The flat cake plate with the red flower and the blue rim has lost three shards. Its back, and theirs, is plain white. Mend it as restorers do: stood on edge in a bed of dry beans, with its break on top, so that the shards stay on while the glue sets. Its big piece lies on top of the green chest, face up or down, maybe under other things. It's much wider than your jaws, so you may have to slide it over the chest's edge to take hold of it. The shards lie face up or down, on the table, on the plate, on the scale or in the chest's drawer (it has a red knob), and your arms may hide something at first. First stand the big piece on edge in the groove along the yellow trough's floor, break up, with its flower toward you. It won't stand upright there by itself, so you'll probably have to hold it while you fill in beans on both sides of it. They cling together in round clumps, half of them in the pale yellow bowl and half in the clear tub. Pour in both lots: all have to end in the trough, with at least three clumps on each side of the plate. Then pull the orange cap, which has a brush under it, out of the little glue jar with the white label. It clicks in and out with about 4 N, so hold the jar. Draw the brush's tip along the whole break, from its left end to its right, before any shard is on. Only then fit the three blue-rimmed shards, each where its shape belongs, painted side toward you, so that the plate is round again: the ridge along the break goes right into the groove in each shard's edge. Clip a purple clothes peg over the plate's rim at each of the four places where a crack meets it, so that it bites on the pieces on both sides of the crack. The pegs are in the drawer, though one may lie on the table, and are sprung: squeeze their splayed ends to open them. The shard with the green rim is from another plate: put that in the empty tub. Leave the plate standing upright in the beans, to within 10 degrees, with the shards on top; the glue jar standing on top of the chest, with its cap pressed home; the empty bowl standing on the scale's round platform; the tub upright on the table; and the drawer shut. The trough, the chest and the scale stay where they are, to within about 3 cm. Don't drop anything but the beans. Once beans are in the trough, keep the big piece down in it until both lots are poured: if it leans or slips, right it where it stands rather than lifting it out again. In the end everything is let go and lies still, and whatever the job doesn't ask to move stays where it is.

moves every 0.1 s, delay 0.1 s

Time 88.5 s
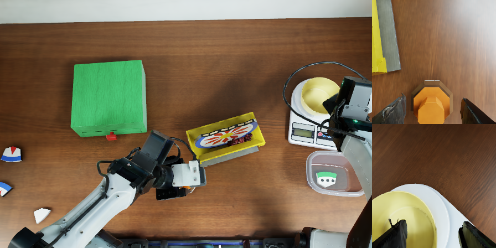C569 R607694336548569554555524420042 L497708286556583501507497400051

R493500497498494500500 L500500501500500500460
R484500492496485501500 L500500501500500500479
R475499488494478502500 L500499500500500500490
R462498481493466502507 L500499500500500500491
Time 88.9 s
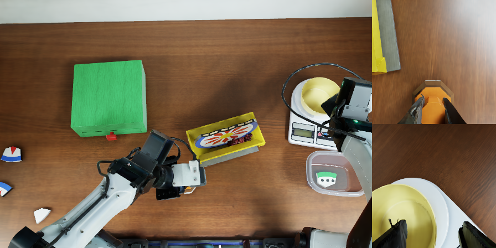C569 R605695335544571554561521423042 L497709286555583501507497400018

R452502476491457503507 L500499501500500500491
R444505472491449503507 L500499501
R439505472493444503500
R435504471497441504506 L501493501
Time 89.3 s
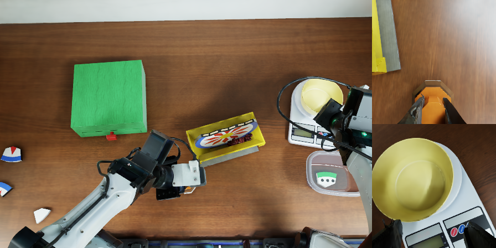C569 R594693328520578559585517450051 L497709286555583501507497400018

R433503471501439505505 L501487501
R432502470505439506506 L501475501
R431502469509440507500 L503464504503500499490
R431500468513441509506 L505464508505500497490
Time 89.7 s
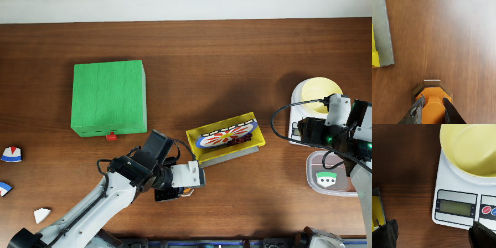C569 R577694320483580557598520502059 L495707284553585497507492401018

R432499467516443510505 L507471509506500496490
R433497466520445513506 L510472504504505497490
R433496464523446515500 L515467501503510498490
R432495463525449517511 L534459513504515496490
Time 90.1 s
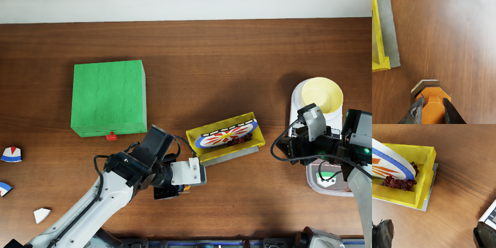C569 R561694313448571548581523554066 L496700285553585497506493400018

R431496462526451519510 L549460523504518496490
R438496463525458520505 L555466527503517496490
R445495465524463521500 L554471526502515495490
R455494468520471519500 L541476520502511495490
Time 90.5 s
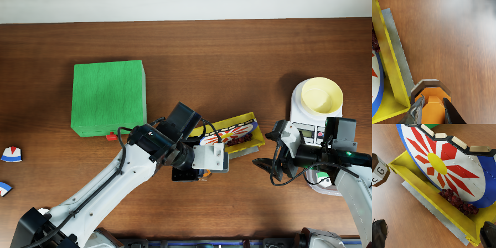C569 R543694305421552532545514588077 L510691292551585491491495401018

R462495471516476518500 L530480513502509495490
R472495475510483515500 L517485504501506496490
R479497477504488512500 L512487500501505496490
R486499481501492509500 L508489498500504496490
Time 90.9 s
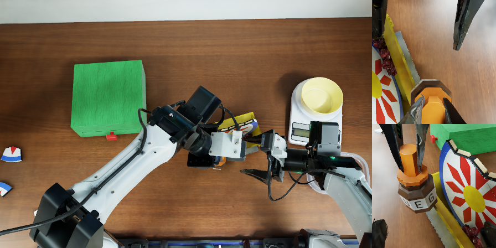C569 R532692300409536521522499597077 L517688297551585489485496401018

R490500483499494507500 L508489498501504496490
R492501485498495506500 L507489498501503496490
R493502486498496505500 L507489498500503496490
R493502486497496505500 L506491498500503496490
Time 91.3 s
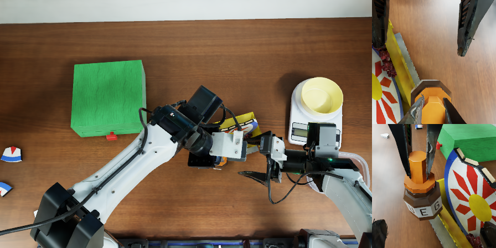C569 R532692300408533520521498598077 L518687297551585488484496401018

R493503486497496504500 L504494499500502497490
R495501489498497504500 L502497499
R497500494499498502500 L501498500
R498500497
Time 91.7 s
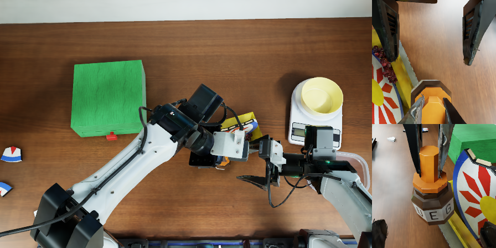C569 R530692297406531517518501598077 L519685297554583487482496402018

hold
hold
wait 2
R495501501
R490502502
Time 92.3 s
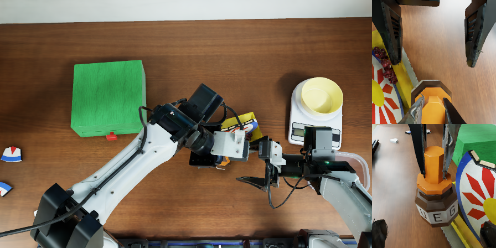C569 R529692296406530516517499599077 L519685297554583487482496402018

R484505501496502500500
R484506502493503499500
R488506501490504499500
R491506504491505499500
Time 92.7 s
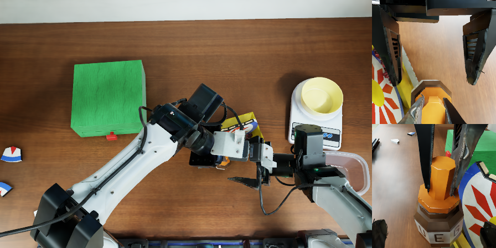C569 R524693297405528515513494599077 L519685297554583487482496402018

R492507504492505498500
R493509504492505498500
R494509505493505498500
R496508505493505498500
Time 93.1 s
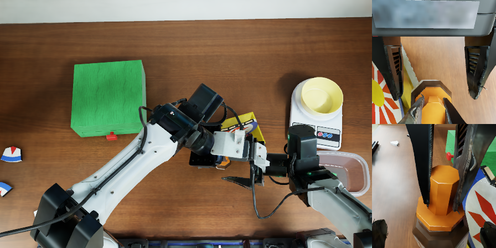C569 R520693297405528515514496599077 L519685297554583487482496402018

R496508504494504498500
R495507505495504498500
R495507505496504498500
R498506504496504498500
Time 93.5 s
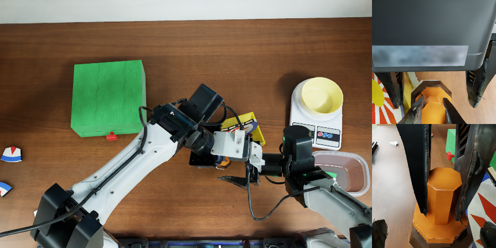C569 R518694297405528515515497599077 L519685297554583487482496402018

R501506504496504498500
R502505504496504498500
R502504504497503498500
R502504504497503498500
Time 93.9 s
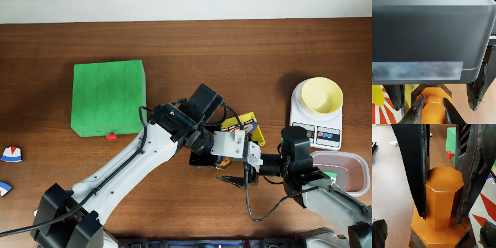C569 R517695297405528515515499599077 L519685297554583487482496402018

R501503504498503498500
R501503504498503499500
R501502503
R500501502
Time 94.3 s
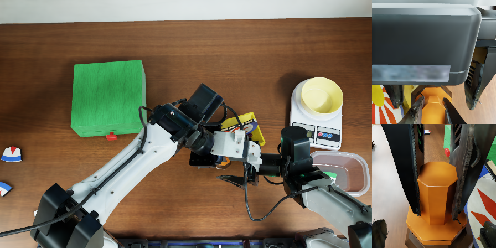C569 R518696298406530516517501598077 L519685297554583487482496402018

hold
hold
hold
hold
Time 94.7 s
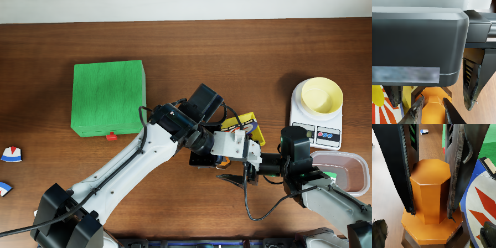C569 R518696298406530517518501598077 L519685297554583487482496402018

hold
R500500499500499500460
R500500499500499500460
R500500499500499500481
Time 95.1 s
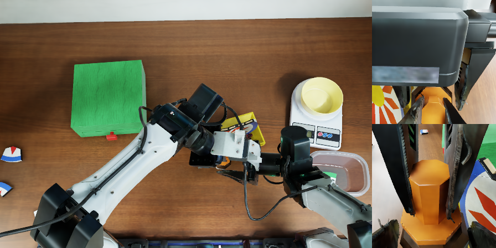C569 R518696299406530517518501598051 L519685297554583487482496402018

R500499499500499500490
R500499499500499500490
R500499500501499500490
hold
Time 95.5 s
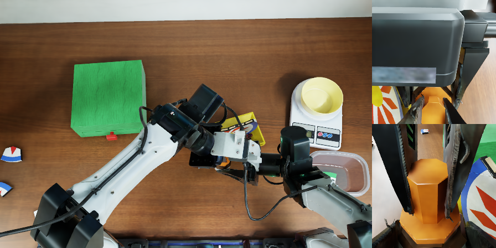C569 R518696298406530517518502598047 L519685296553583486481496402018

hold
hold
hold
hold
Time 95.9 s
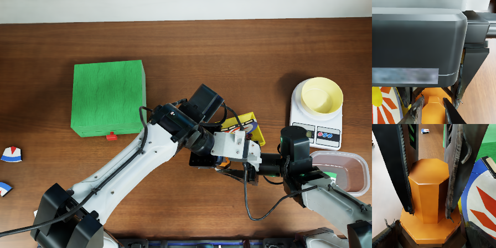C569 R518696298406530517518501598047 L519685296553583486481496402018

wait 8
L500495500
L500490500
L500478500
L501467500
R501504500 L501458501
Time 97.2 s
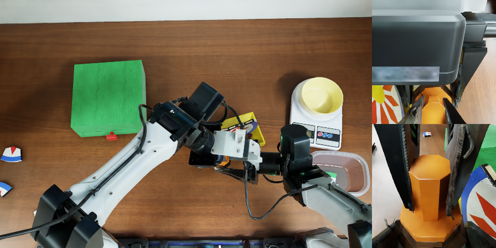C569 R517695298405529515516500599047 L519681297553584487482496402018

R501504500 L498459499500499499490
R501504499 L475475507501483499490
R501503499 L451492513501467498490
R501503499 L428503518501453498490
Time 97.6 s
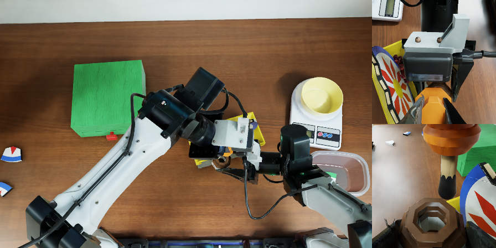C569 R518695299406530516517500599047 L517669299557582494489501401018

R501502498 L418510518499446499490
R501502498 L433515513496454500490
L448519508494463501490
L476520505493479502490
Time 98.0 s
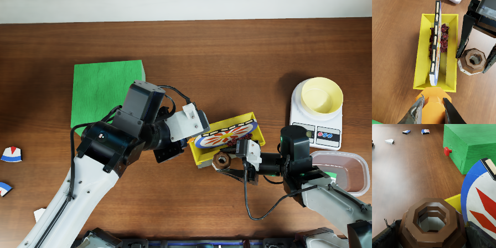C569 R518696298406530516517501598047 L496666306557577528536507407018

L494519503492490503490
L510518504492498503490
L519517506492503504490
L520510506495504503490
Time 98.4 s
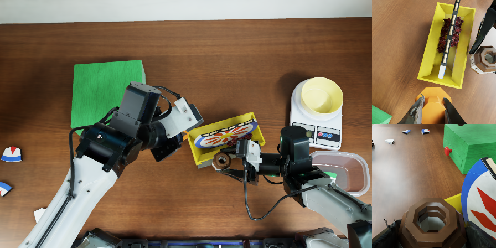C569 R518696298406530516517501598047 L495670309553580529546502411018

L516505505497504502490
L508504502498502502490
L504504500
L502504497
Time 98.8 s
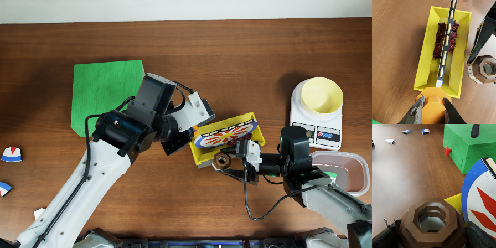C569 R518696298406530516517501598047 L500671311553581525543500409018

L501504497
L500505497
L500505498
L500505498
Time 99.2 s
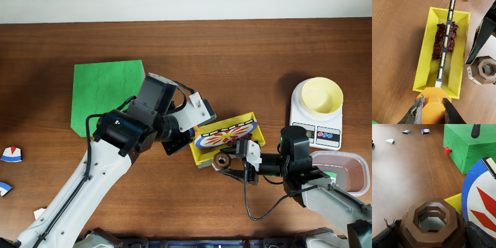C569 R518696298406530516517501598047 L500671311553581525542500409017

L499504498
L499502499
L499502499
hold
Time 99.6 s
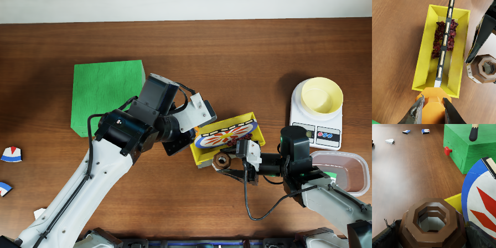C569 R518696298406530516517501598047 L500672311552582524542500409017

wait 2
L503501499
L506501499499502500490
L506501499
L507500502
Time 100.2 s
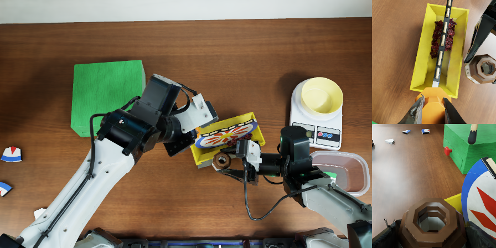C569 R518696298406530516517501598047 L501672310552582523541499409017

L508499502500502500490
L507499502
L506500503500502500490
L507500503
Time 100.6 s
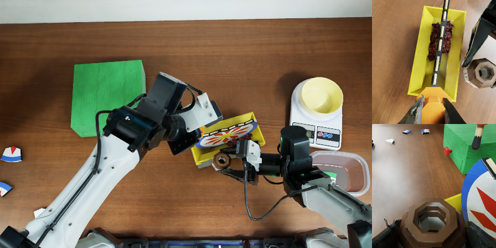C569 R518696298406530516517501598047 L504673311552583521540499408017

L506500503
L507500502500502500490
L508499504
L507499504500502500490
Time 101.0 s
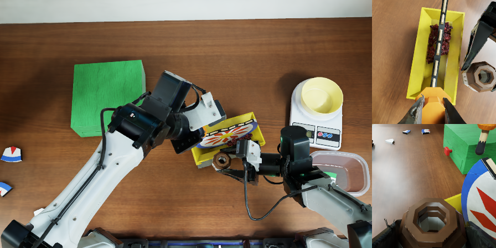C569 R518696298406530516517501598047 L506673311552583520538498408017

L507501503
L507502503500502500490
L507502503
L508503503499502501490
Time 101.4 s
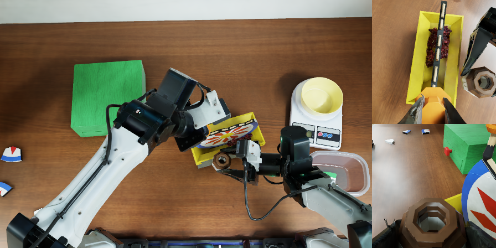C569 R518696298406530516517501598047 L508673312552583519537498407017

L508505503
L508507502498502501490
L508510501497503501490
L509512500497503501490
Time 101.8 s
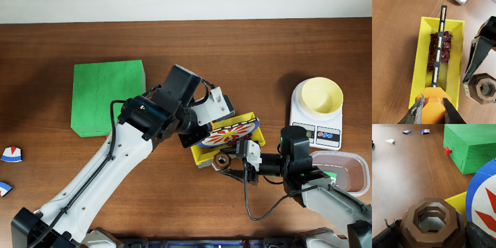C569 R518696298406530516517501598047 L510672314552583519536499407017

L500500500500500500490
L500500500
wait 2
L500499500
L500498500
L502500499499501500490
L505502499
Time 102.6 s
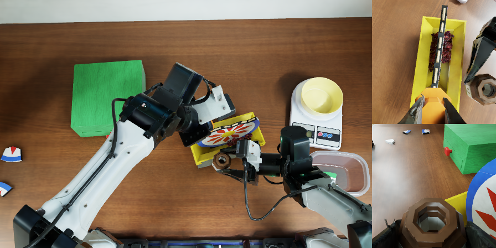C569 R518696298406530516517501598047 L510672314551584519536499407017

L506505499498502500490
L507508499498503500490
L509510498497504500490
L500500500500500500490
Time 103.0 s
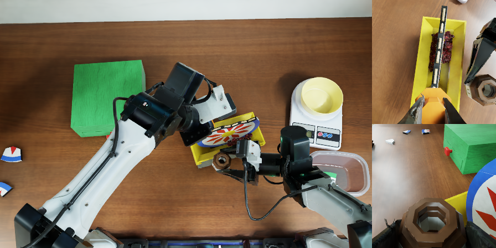C569 R518696298406530516517501598047 L510672315551584519536499407017

L500500500
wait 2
L500499500
L500498499
L502500499499501500490
L504502498499502499490
L506504498499503499490
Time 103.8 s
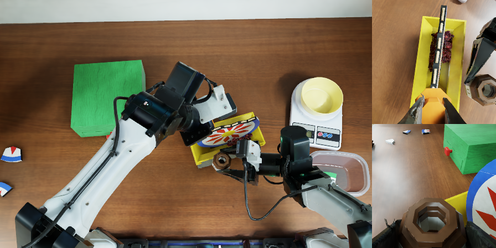C569 R518696298406530516517501598047 L510672315551584519536499407017

L507506498498503499490
L508508497497504499490
L511507498498504499490
L500500500500500500490
L500500500
L498497502
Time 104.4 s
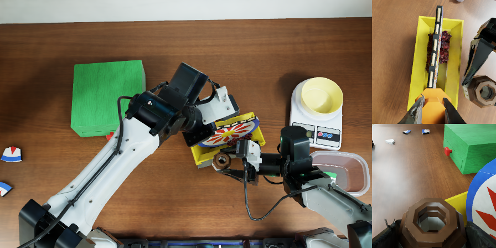C569 R518696298406530516517501598047 L511673314550585517535498406017

L498497502
L498496502
L498495502
L501495502501500499490
L504496502501501498490
L506498502500502498490
L507499502500503498490
L510498502500503498490
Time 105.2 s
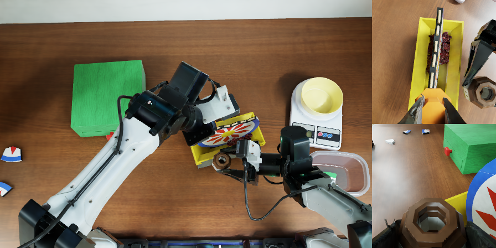C569 R518696298406530516517501598047 L512673314551584518535498406017

L511497502500504498490
L510497501500503498490
L510497501500504498490
L511497500500504498490
